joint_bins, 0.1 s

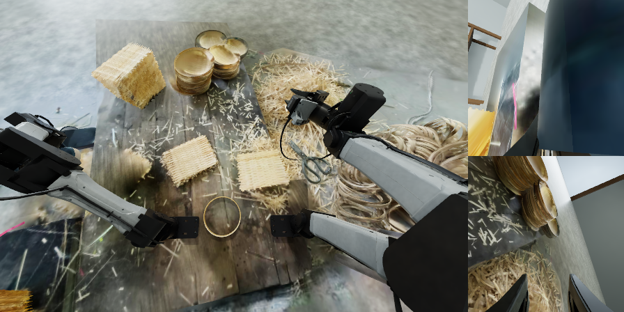R joints -12 81 40 23 -45 -77, 403 -192 282, 80 55 -21, 40 -25 88, 34. L joints 55 151 123 -37 -68 -3, 193 770 134, -66 67 -34, 56 14 -82, 8. Camera 57 7 631, 36 -1 -93, -1 -100 1

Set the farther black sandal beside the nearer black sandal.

128 128 128 128 128 128 92 128 130 127 130 128 128 0
